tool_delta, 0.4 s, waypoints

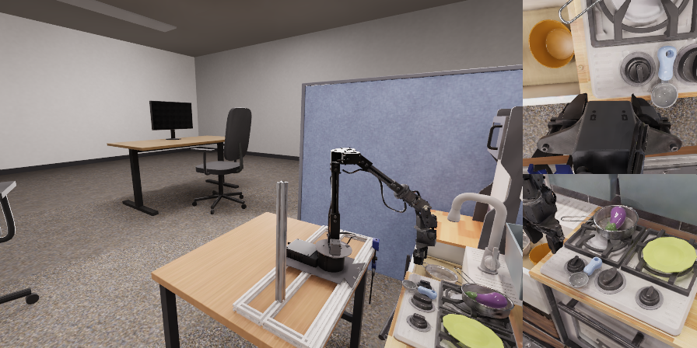R 472 407 678, 8 100 -6, -66 1 -75, 46. Camera 477, 0 22 98, 100 0 0

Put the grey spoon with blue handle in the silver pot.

R496549504500498502502
